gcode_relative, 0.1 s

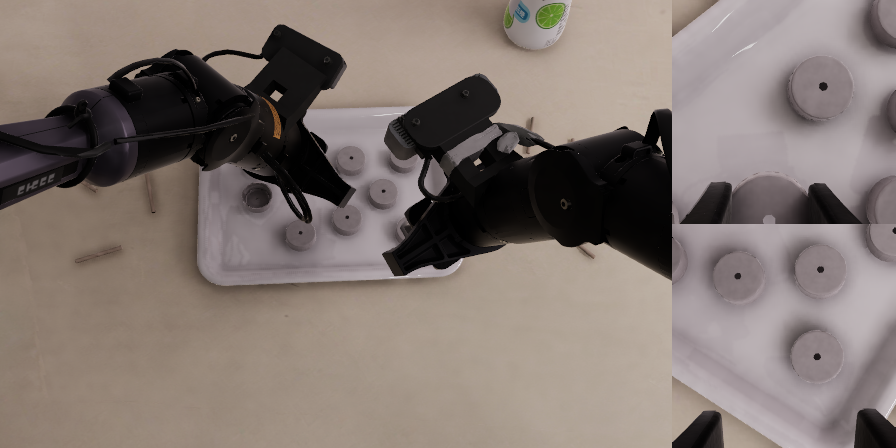R 290 -90 108, 30 30 -90, 61 -79 -6, 43. L 371 33 64, 36 -27 -89, -59 -80 0, 28. Camera 6 -1 696, 42 -1 -91, 4 -100 3

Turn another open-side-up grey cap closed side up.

T1 G91 G1 X0.0 Y-0.7 Z-0.3 A-0.2 B-0.2 C0.3 S44.3
T2 G91 G1 X-0.4 Y0.2 Z-2.3 A0.0 B0.0 C0.0 S21.1
